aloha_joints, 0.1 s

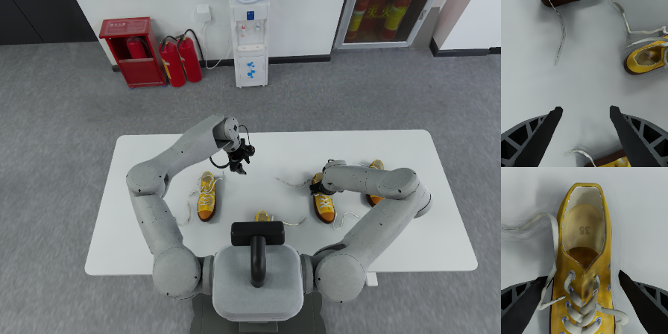R joints 24 -44 -68 -97 136 25 -19, 419 -301 39, 18 1 -98, 8 -100 0, 81. L joints -2 -60 8 -76 -27 27 -72, 468 38 194, -8 -29 -95, -97 26 0, 59. Camera -129 1 1268, 49 2 -87, -1 -100 -2
[-0.028, -1.050, 0.144, -1.329, -0.477, 0.463, -1.258, 0.72, 0.419, -0.767, -1.193, -1.694, 2.374, 0.434, -0.337, 0.99]

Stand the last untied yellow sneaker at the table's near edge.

[-0.028, -1.050, 0.144, -1.329, -0.477, 0.463, -1.258, 0.73, 0.376, -0.782, -1.184, -1.665, 2.367, 0.419, -0.322, 1.00]
